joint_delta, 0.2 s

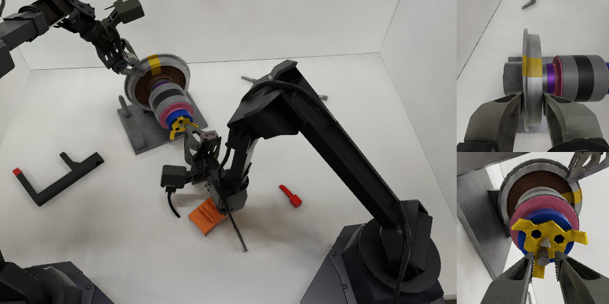R joints 55 49 36 36 -86 -78, 364 24 104, 94 33 1, 9 -28 96, 19. L joints -7 31 -11 -31 62 77, 514 124 182, 13 -47 -87, -95 -30 1, 23. Camera -119 -3 715, 56 -8 -83, -15 -99 -1

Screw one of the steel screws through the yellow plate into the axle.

R493503495494504497501 L499503495506500498477
